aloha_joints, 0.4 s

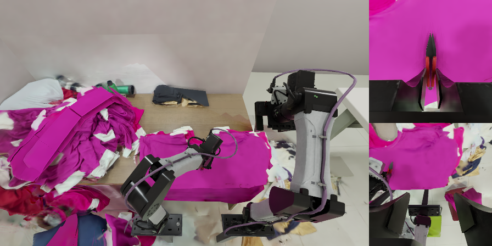R joints -12 85 110 -86 -6 -11, 276 -241 314, 50 0 -86, 0 -100 0, 85. L joints -42 89 50 -21 -10 -15, 261 -22 51, 48 -21 -85, -43 -90 -1, 16. Camera -108 70 822, 63 1 -78, 1 -100 -1
[-0.739, 1.548, 0.878, -0.371, -0.168, -0.254, 0.19, -0.212, 1.479, 1.928, -1.505, -0.103, -0.184, 0.98]

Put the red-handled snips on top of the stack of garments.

[-0.739, 1.548, 0.878, -0.371, -0.168, -0.253, 0.46, -0.212, 1.479, 1.928, -1.505, -0.103, -0.184, 0.98]
